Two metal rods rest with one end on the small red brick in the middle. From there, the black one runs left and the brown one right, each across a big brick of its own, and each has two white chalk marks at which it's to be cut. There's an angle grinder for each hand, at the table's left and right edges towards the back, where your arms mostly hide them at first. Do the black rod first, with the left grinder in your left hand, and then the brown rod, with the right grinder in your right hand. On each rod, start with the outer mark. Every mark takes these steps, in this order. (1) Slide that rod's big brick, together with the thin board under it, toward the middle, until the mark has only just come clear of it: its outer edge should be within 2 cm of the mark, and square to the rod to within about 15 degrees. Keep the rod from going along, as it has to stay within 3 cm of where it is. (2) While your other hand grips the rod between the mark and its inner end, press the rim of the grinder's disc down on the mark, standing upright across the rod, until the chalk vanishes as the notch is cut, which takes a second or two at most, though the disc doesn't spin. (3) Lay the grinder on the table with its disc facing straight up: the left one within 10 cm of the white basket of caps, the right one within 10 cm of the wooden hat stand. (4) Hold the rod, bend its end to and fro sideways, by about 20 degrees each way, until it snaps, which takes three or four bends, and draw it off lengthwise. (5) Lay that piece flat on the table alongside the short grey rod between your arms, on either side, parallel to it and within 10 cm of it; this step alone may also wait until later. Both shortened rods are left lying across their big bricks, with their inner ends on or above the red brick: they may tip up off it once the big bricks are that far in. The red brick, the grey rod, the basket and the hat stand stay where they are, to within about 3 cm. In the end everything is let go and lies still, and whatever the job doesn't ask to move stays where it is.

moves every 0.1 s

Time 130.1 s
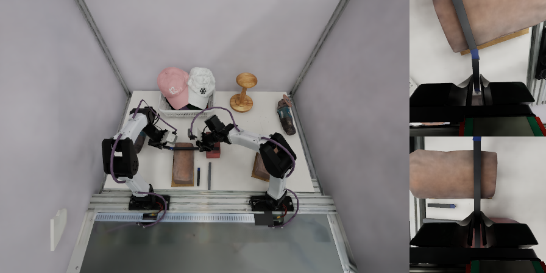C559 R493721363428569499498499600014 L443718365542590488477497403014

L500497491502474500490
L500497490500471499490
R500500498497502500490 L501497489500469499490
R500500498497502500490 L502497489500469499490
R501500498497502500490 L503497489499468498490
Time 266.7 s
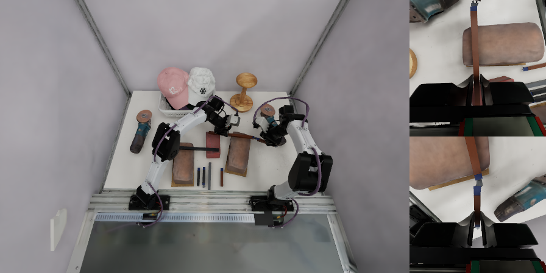C559 R583712366466592522547497588014 L533717384572567483477501403014

R502500502 L496508499499498503490
R501500502 L496508499499498503490
L495508499499498503490
R500499502 L495508499499498503490
R500499502 L495508499499498503490
R500499502 L496508499499498503490
R500499502 L496508499499498503490
R500499502 L496508499499498503490
R500499502 L496508499499498503490
L496508499499499503490
R508488500501503500490 L495508499499498503490
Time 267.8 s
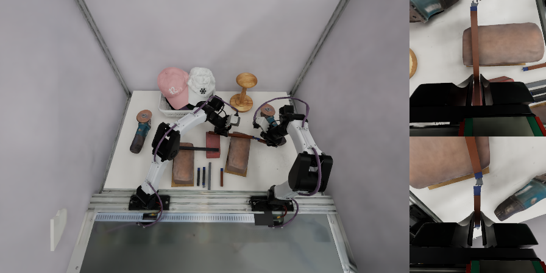C559 R583712366467592521547497588014 L533717384572567483477500403014

R516477497500506500490 L496508499499498503490
R503472490501512501490 L496510499499498501490
R485474479500516502490 L496511499498498499490
R476484474498514503490 L496511499
R465491470498515503490 L496510499499499500537
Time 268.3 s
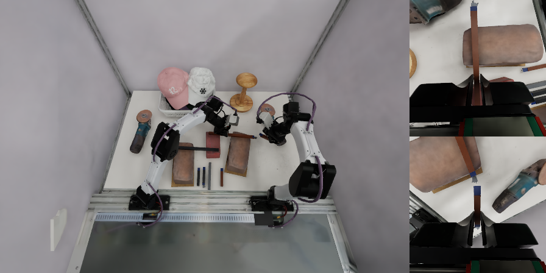C559 R583702365470590531558492581014 L533717384575564483477500403015

R463500469496517503490 L496510498499499502537
R458508467495519503490 L496509498499499502533
R470506478498516503490 L495499495
R472503482500518502490 L495490494
R472503483501519502490 L496488495
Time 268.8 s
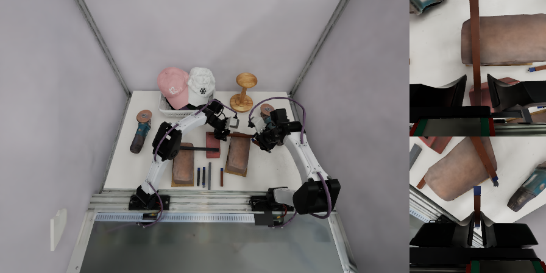C559 R570702356473591532570496571014 L533724384573567484478500402050

R463505479501520502490 L497487496
R471504483501516502490 L498486496
R474503485502519502490 L499478496
R473504486502521502490 L500470496
R465506481502521501490 L501464498
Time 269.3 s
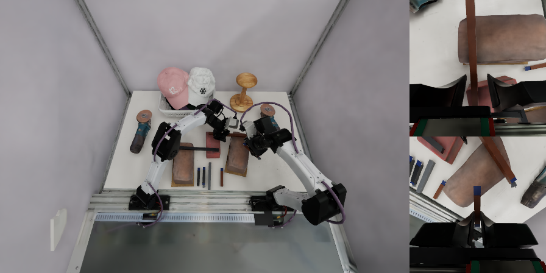C559 R557703348476590536579497561014 L532722383571568482478497402050

R473504485502517502490 L503468500501501497500
R476503487503520502490 L501460502502501497500
R475503487504523502490 L496453501
R467504482504524501490 L493444502
R474504487503519502490 L494453503501501497500
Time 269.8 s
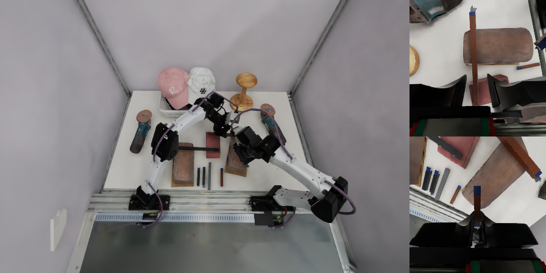C559 R544703340480590539587498549014 L532709383572567483478499402050

R477505490503522501490 L484460500500501498506
R475503491504523501490 L476468497499501499506
R466501486505524501490 L470468496
R474499489504518501490 L478470498501501498500
R477499490504521501490 L473472496502502496511
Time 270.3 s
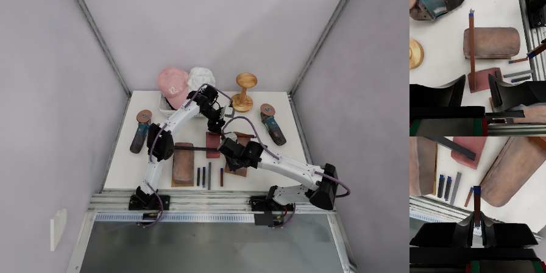C559 R531705334486589543595499532014 L523701383571568483480496402056

R478500489504523501490 L468476494503502496511
R470500484505523500490 L459481491502503497508
R469507483504522500490 L453484491501502498511
R477512488505522500490 L454487491501503498511
R483515493505522500490 L455491489500503498508
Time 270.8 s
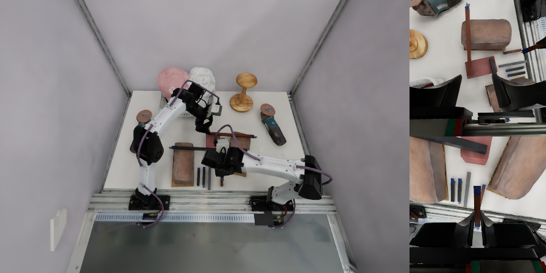C559 R519707327494589545599501512014 L507693381573567485481499402076

R491510497505517499490 L469495490499503498500
R494516502505513499490 L469495489499503498511
R499522506505510499490 L467494489499504498511
R500528507506507499490 L463494488499504498508
R501529506505505498490 L467493490499503498500
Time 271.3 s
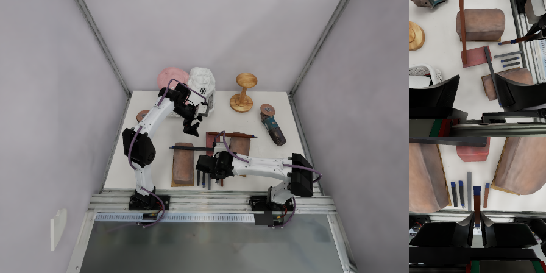C559 R515714327499589546600501499014 L494691379573567485481499402086

R502529507505504498490 L480495491499503498500
R501525508505504499490 L493498492499503498500
R502524508505503499490 L500501493498503498500
R503522508505503498490 L501503495498503498500
R504519508505503498490 L501501496498502498500
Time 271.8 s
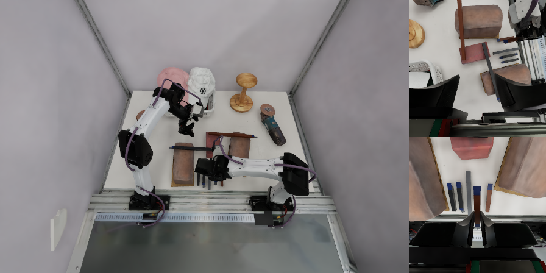C559 R514722327500589546600502497014 L490690377573567485479501402086

R505517508505503498490 L502501497498502498500
R506515508505503497490 L501501497
R507515507505503497490 L501501498
R508515508505503497490 L500502499
R509514507505503497490 L500502500
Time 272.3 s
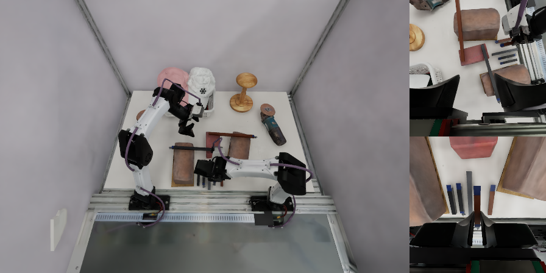C559 R512725328499589546600503496014 L490689376574565483477500403086

R509511507504503497490 L500503501
R509508507504502496490 L499503502
R509507506504502496490 L499503502
R510506506504502496490 L499503502
R510506506504502496490 L500503502
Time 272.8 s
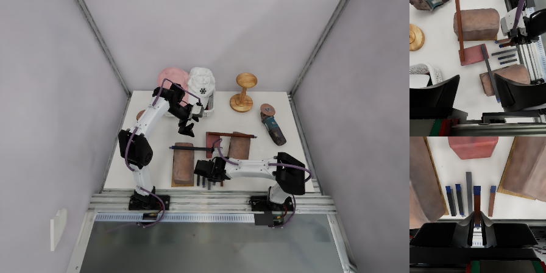C559 R513727328500588547600502495014 L490689376574565483478500403086

R509505505504502496490 L500503502
R507504504503502497490 L500503501
R504502502 L500502501
R503500501 L500502501
hold
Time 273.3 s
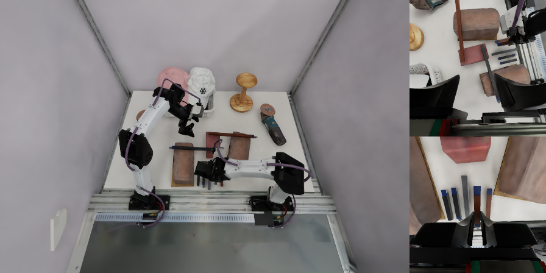C559 R515728330504587550600500493014 L490690376574565483478500403086

hold
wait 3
R499507499
R497515500
R497519500
R495520500
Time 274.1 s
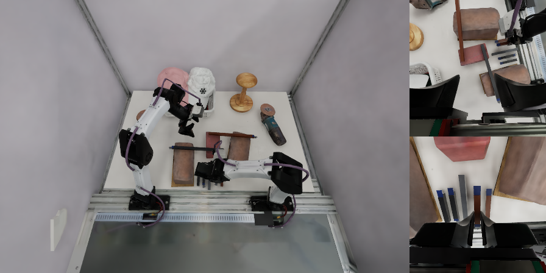C559 R515732329505587550600498493014 L490690377574565483478499403086

R494518501
R493516501
R493511501500500503514
R494507501500500503510
R494502501500500502509
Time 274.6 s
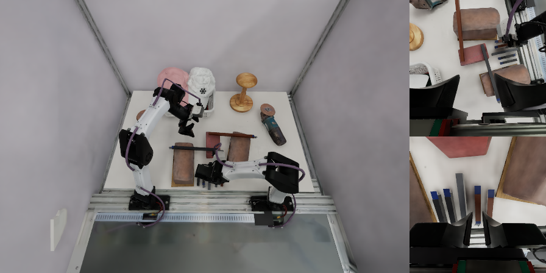C559 R515736330505587550600498493024 L490690377574565483478499403086

R495502500
R497502500
R497502500
R497490500
R498478500
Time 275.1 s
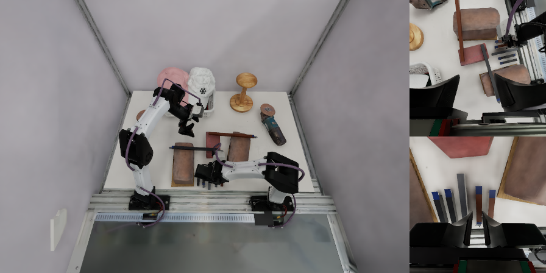C559 R514736330504587550600499493024 L490690377574565483478499403086

R498458498
R498441496
R502427494
R508420491
R525429493499499499508
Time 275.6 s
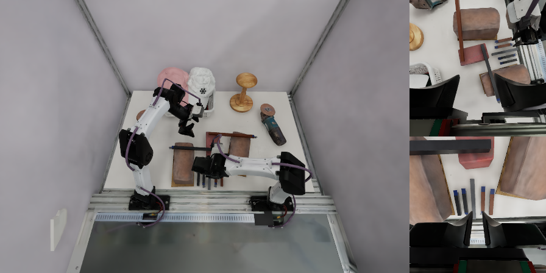C559 R511716331501586551600504492024 L490690377574565483478499403086

R540440494499499497508
R553459498498498496520
R557469502498498496514
R556478505498498496510
R542489500498496495500
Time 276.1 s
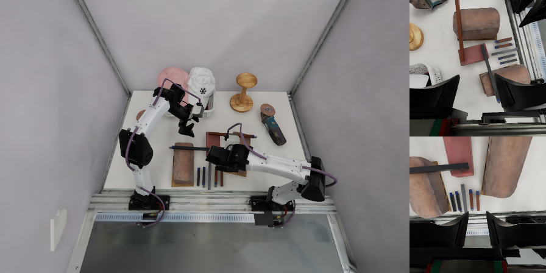C559 R527702333502585552599504489044 L490690377574565483478499403086

R539492498497495496514
R539492499497495497514
R547490503497496498511
R536489500497496499500
R535489499497494499515
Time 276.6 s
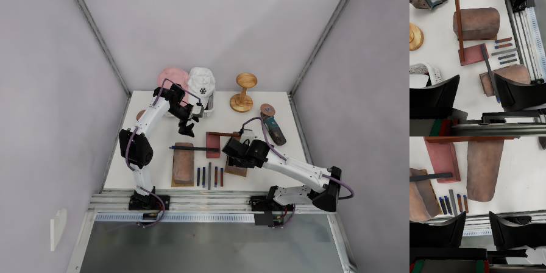C559 R541698336504585553599503488060 L490690377574565483478499403086

R535492499496493498514
R540493500496493498511
R534493499496494499500
R527493496497492499514
R521496495496492499514
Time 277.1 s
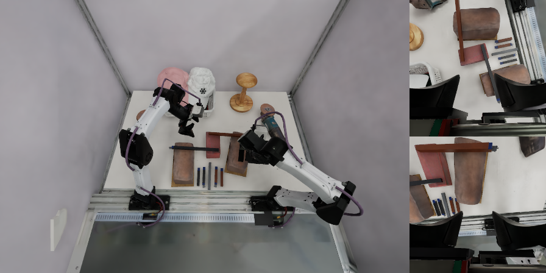C559 R554694339505585552599502488081 L490690377574565483478499403086

R520498496496492499511
R517497496496493499500
R513497495497493500500
R509498495497493500500
R507498495498494501500
